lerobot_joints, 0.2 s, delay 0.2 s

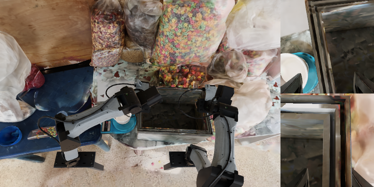R joints -18 59 55 -55 -10 -15, 253 -363 183, 54 0 -84, -1 -100 -1, 47. L joints -66 108 115 -77 -23 -53, 230 -40 242, 48 -12 -87, -17 -98 4, 60. Camera -96 -22 943, 47 -2 -88, 0 -100 2
{"right_j1.pos": -18.2, "right_j2.pos": 59.0, "right_j3.pos": 55.4, "right_j4.pos": -55.2, "right_j5.pos": -9.6, "right_j6.pos": -14.7, "right_grip.pos": 47, "left_j1.pos": -65.8, "left_j2.pos": 107.6, "left_j3.pos": 114.6, "left_j4.pos": -77.4, "left_j5.pos": -23.1, "left_j6.pos": -52.5, "left_grip.pos": 61}

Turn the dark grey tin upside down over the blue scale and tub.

{"right_j1.pos": -18.2, "right_j2.pos": 59.0, "right_j3.pos": 55.4, "right_j4.pos": -55.2, "right_j5.pos": -9.6, "right_j6.pos": -14.7, "right_grip.pos": 47, "left_j1.pos": -67.2, "left_j2.pos": 111.9, "left_j3.pos": 116.9, "left_j4.pos": -79.6, "left_j5.pos": -29.7, "left_j6.pos": -59.4, "left_grip.pos": 61}
